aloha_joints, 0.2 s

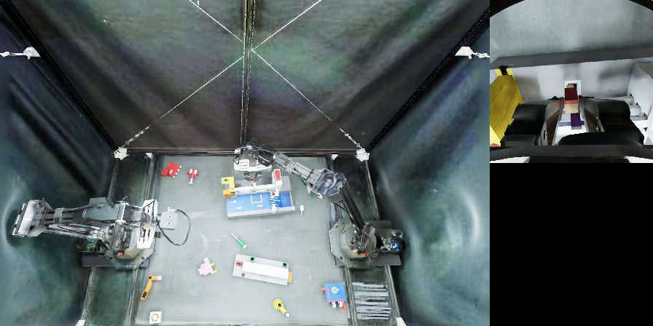R joints -36 38 -32 12 94 52, 248 -41 100, -26 -4 -97, 4 -100 4, 15. L joints 0 -43 32 0 84 0, 3 283 253, -1 -30 -96, 100 -1 -1, 20. Camera -204 28 1219, 43 -3 -90, -1 -100 3
[-0.001, -0.751, 0.562, -0.002, 1.459, -0.006, 0.33, -0.634, 0.671, -0.565, 0.204, 1.633, 0.912, 0.25]

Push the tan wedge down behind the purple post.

[-0.001, -0.751, 0.562, -0.002, 1.459, -0.006, 0.31, -0.632, 0.687, -0.538, 0.202, 1.614, 0.903, 0.00]
